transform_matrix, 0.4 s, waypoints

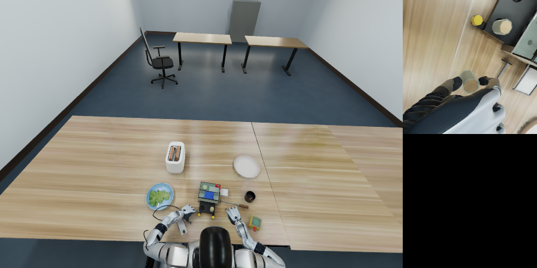R 237 -130 86, 20 9 -98, 91 36 22, 24, tips 6 79 134, 7 117 134, -5 80 89, -20 82 88, -33 86 82. L 223 97 17, -30 -37 -88, 77 -63 1, 71, tips -11 58 136, -15 147 129, 7 81 87, 20 83 85, 34 87 79. Camera -50 65 1147, 68 1 -74, 6 -100 3
right matrix: -0.371 0.906 0.202 0.237 0.928 0.360 0.091 -0.130 0.010 0.221 -0.975 0.086; gripper: 0.024; thumb: 0.006 0.079 0.134; index: 0.007 0.117 0.134; middle: -0.005 0.080 0.089; ring: -0.020 0.082 0.088; little: -0.033 0.086 0.082
left matrix: 0.560 0.773 -0.297 0.223 0.677 -0.634 -0.374 0.097 -0.477 0.009 -0.879 0.017; gripper: 0.071; thumb: -0.011 0.058 0.136; index: -0.015 0.147 0.129; middle: 0.007 0.081 0.087; ring: 0.020 0.083 0.085; little: 0.034 0.087 0.079

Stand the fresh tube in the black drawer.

right matrix: -0.398 0.897 0.194 0.279 0.917 0.388 0.088 0.027 0.004 0.213 -0.977 0.084; gripper: 0.010; thumb: 0.007 0.078 0.134; index: 0.007 0.118 0.135
left matrix: 0.560 0.773 -0.297 0.223 0.676 -0.634 -0.375 0.097 -0.478 0.009 -0.878 0.017; gripper: 0.072; thumb: -0.011 0.059 0.136
